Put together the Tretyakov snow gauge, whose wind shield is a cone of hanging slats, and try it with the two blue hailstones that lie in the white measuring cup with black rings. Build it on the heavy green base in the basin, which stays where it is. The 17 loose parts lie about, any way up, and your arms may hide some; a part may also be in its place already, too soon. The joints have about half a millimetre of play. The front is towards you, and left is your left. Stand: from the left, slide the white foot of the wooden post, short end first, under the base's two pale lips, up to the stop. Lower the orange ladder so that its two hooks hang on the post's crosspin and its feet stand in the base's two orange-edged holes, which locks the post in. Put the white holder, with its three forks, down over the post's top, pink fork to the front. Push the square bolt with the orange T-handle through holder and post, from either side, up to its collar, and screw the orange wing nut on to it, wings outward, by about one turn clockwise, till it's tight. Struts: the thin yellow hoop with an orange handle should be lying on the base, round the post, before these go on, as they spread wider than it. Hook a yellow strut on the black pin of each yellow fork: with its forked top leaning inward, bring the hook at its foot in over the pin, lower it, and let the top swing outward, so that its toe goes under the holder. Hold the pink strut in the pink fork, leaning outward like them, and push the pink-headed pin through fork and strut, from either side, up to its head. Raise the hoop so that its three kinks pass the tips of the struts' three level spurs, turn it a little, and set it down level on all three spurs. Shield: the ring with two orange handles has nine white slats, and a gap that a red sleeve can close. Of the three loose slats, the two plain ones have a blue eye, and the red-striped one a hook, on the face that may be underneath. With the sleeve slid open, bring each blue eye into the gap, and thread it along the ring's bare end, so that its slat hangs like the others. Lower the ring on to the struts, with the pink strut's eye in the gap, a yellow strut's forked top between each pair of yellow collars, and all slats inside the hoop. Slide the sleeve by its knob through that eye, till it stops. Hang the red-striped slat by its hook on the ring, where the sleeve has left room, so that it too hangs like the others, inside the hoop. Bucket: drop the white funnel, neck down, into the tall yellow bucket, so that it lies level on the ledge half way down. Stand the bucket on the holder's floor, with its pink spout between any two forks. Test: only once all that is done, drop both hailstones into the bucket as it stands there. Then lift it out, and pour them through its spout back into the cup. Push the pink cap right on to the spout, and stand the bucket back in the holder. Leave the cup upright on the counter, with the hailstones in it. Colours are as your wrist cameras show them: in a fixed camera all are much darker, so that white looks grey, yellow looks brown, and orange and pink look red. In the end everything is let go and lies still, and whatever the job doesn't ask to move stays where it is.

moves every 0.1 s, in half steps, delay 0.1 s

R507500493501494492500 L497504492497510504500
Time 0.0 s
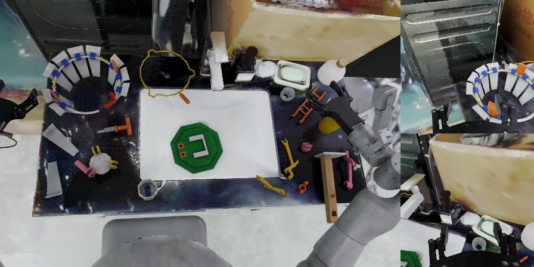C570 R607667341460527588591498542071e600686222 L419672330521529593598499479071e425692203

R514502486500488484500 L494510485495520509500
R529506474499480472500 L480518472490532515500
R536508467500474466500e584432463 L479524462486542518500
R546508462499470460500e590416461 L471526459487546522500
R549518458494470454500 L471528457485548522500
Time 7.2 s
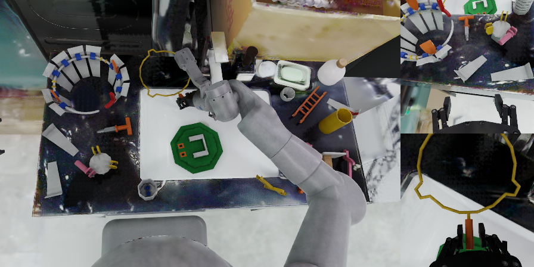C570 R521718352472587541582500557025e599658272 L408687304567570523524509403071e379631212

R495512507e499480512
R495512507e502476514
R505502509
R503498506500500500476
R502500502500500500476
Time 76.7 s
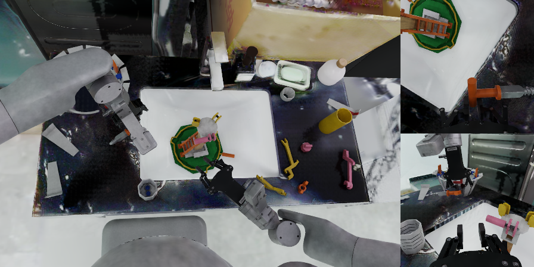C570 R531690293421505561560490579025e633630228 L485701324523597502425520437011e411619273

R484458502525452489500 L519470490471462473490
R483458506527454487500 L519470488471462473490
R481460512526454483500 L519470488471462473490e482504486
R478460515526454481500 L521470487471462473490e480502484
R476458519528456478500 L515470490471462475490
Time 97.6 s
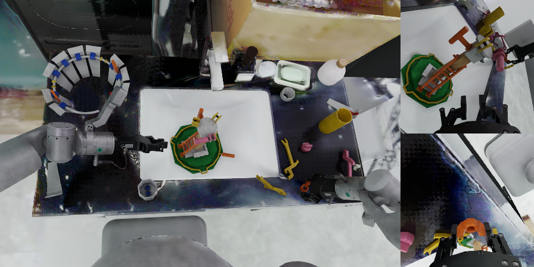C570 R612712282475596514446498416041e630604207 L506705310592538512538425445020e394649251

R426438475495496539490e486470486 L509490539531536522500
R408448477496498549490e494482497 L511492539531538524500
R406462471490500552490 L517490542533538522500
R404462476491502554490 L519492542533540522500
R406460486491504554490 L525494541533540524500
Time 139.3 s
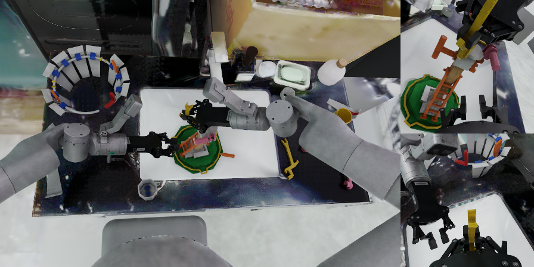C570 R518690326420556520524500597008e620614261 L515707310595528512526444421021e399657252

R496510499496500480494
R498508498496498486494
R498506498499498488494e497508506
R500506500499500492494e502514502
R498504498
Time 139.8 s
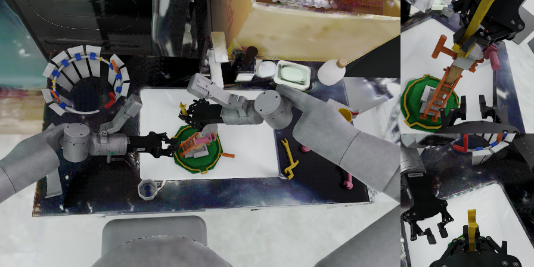C570 R518691326429568518524499597008e617611264 L515707310595528512526444421021e399657252

hold
hold
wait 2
R502502500500500500514
R502502500500500500510
R502502500500500500507
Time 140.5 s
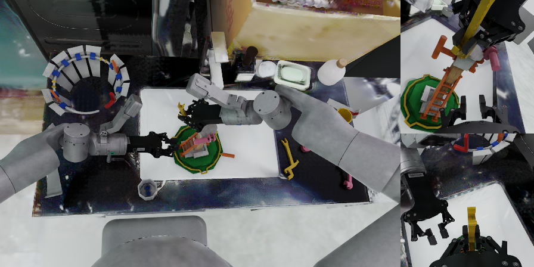C570 R517692326429568518524500597013e617612264 L515707310595528512526444421021e399657252

hold
hold
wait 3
R512488497
R523476493
R539458489500502500500
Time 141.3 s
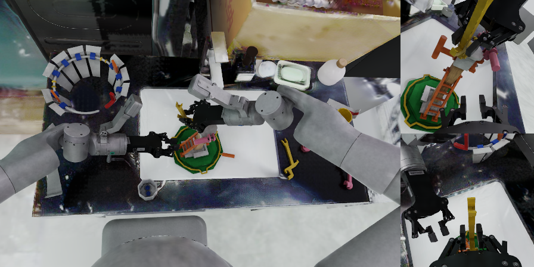C570 R519691326429568518524500597017e619612261 L515707310595528512526444421021e399657252

R553446485498502498500
R580460478491518491505
R603478471484534482505e547524410
R611492470479540478500e542532412
R610498474479542478500
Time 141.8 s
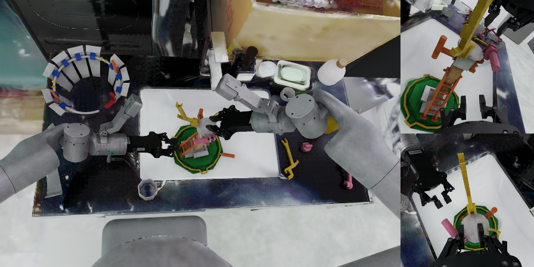C570 R540685319440578520540507591021e628614246 L515707310595528512526444421021e399657252

R610508476479544478500
R610512480479544478500
R611518484477542477500
R611524486477542477500
R612530490479542476500
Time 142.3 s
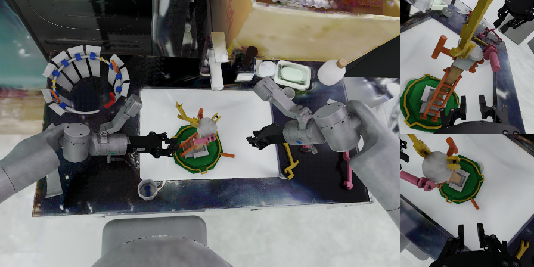C570 R569690312468593519574512566021e632618234 L515707310595528512526444421021e399657252

R612534492479542476500
R627532500478546470500e481412523
R636528509478546468500e473406540
R613528514482536472500
R586538510483528478500
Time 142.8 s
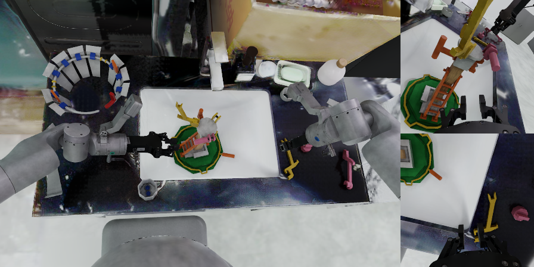C570 R597701310492600506595506531021e629607237 L515707310595528512526444421021e399657252

R550552500488514487500
R520554500495504495500
R500532496
R500510496
hold
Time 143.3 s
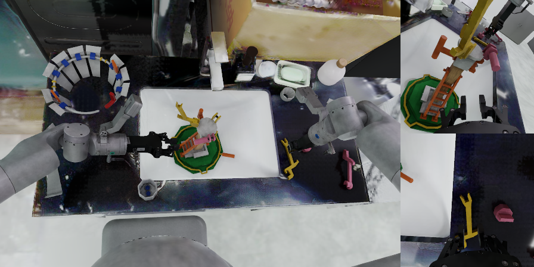C570 R606710311500600500598500522021e625603246 L515707310595528512526444421021e399657252

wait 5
R498514502
R498528502
R501530496
R501524496
R500520498
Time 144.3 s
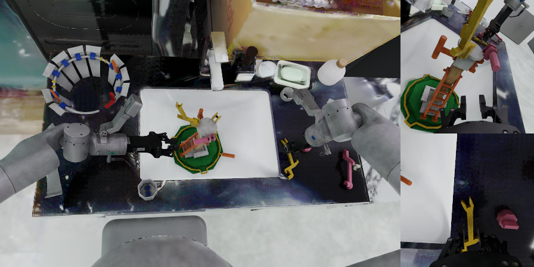C570 R605715311500600500598500522021e625604248 L515707310595528512526444421021e399657252

R502518498
R502516498e504516501
R502516500e504518501
R502518498
R503518496
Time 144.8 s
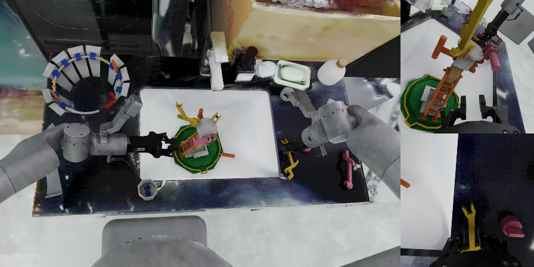C570 R605718312500600500597500522021e625606249 L515707310595528512526444421021e399657252

R502510498498500500479
R502504500498500500479
R502500500500500500489
R502500498500500500493
R500500498500500500493
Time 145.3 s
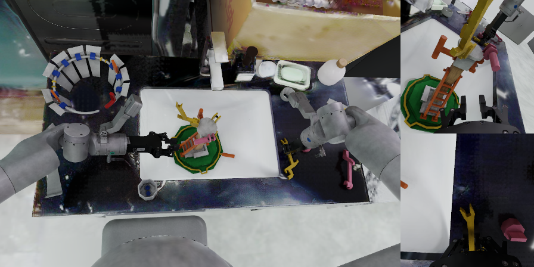C570 R605720311500600500597500522009e624606250 L515707310595528512526444421021e399657252

R502500500500500500493
hold
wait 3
R502478498 L478492503506504503500
R500458498 L456484505511506507500
R480442515515498508493 L442474519526514513500
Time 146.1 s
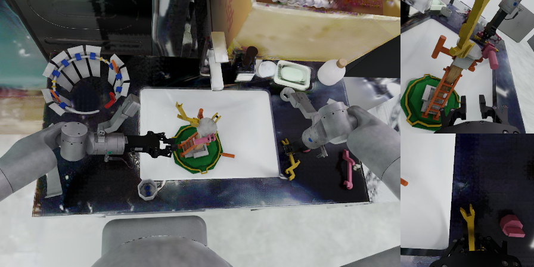C570 R606717311500600499597500522009e626608247 L512706310595529511525447419021e398655252

R463438525530494514493 L441466525538522517500
R445442529541490521493 L446462537545524519500
R432446535550488526493 L454464538547524520500
R422448536552488530493 L469466540549526522500
R416446539553490534493 L479466539549526522500
